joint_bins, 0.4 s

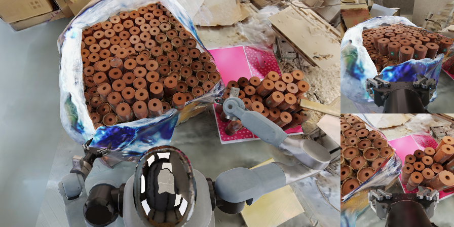R joints -4 18 -44 110 122 -22 59, 503 -373 520, 48 -15 -87, -28 -96 1, 101. L joints 107 -79 -73 -135 -16 34 42, 301 335 570, 79 -22 -58, -25 -97 2, 104. Camera 13 -11 1653, 36 -2 -93, -6 -100 0

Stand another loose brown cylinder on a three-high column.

125 148 141 139 133 125 154 251 128 128 128 128 128 128 128 255
